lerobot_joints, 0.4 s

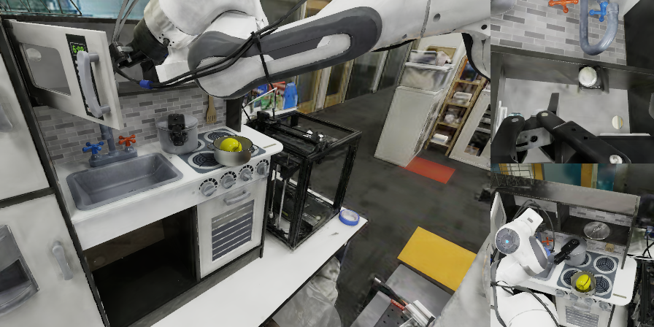R joints 5 9 22 -97 -28 159 27, 713 340 790, 79 25 -56, -31 95 -1, 88. Camera 91 531 904, 65 -59 -48, -65 -76 5
{"j1.pos": 4.6, "j2.pos": 9.0, "j3.pos": 22.4, "j4.pos": -97.0, "j5.pos": -28.0, "j6.pos": 158.8, "j7.pos": 26.8, "grip.pos": 100}

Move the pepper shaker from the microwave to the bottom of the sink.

{"j1.pos": 5.6, "j2.pos": 12.6, "j3.pos": 21.9, "j4.pos": -92.4, "j5.pos": -30.5, "j6.pos": 159.1, "j7.pos": 28.3, "grip.pos": 100}
